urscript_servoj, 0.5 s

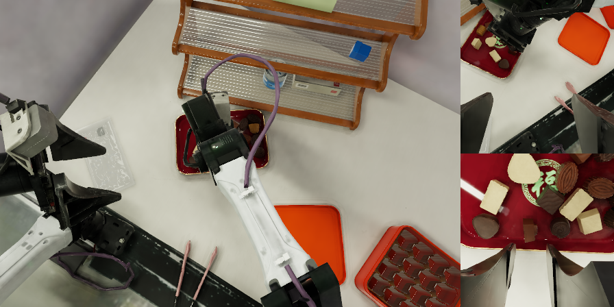R joints 57 135 119 -52 7 17, 297 121 67, 31 25 -92, 61 -79 -1, 32. L joints -2 35 69 -68 35 5, 134 212 318, 70 -56 -44, -51 -83 24, 86. Camera 150 -2 761, 23 14 -96, 51 -86 0
servoj([1.0011, 2.3487, 2.0700, -0.9026, 0.1151, 0.2885]) # right
rq_move(159) # right
servoj([-0.0328, 0.6135, 1.2047, -1.1821, 0.6142, 0.0940]) # left
rq_move(0) # left

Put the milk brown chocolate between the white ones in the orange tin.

servoj([1.0094, 2.3548, 2.0817, -0.9084, 0.1169, 0.2773]) # right
rq_move(162) # right
servoj([-0.0328, 0.6127, 1.2046, -1.1821, 0.6125, 0.0940]) # left
